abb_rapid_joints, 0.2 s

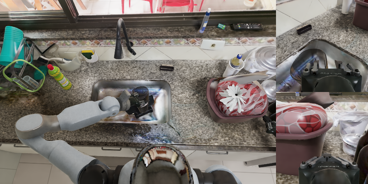R joints -112 45 81 89 44 -9 -49, 372 -609 98, 91 20 -36, 22 -98 0, 0. L joints 152 25 -92 -120 -86 20 -8, 471 60 100, 48 -60 -65, -78 -63 1, 46. Camera 2 19 1116, 45 8 -89, 4 -100 -7
T_ROB_R: MoveAbsJ [-112.4,44.7,81.2,88.7,43.7,-9.3,-49.4], vmax, fine, tool0;
T_ROB_R: g_MoveTo 0.0;
T_ROB_L: MoveAbsJ [152.0,24.9,-92.0,-120.4,-86.2,20.3,-7.9], vmax, fine, tool0;
T_ROB_L: g_MoveTo 46.1;

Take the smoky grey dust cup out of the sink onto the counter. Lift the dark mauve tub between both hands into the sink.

T_ROB_R: MoveAbsJ [-106.3,40.6,74.5,85.2,44.0,-8.7,-47.1], vmax, fine, tool0;
T_ROB_L: MoveAbsJ [152.4,26.3,-91.4,-119.3,-86.3,19.3,-8.2], vmax, fine, tool0;
T_ROB_L: g_MoveTo 1.0;
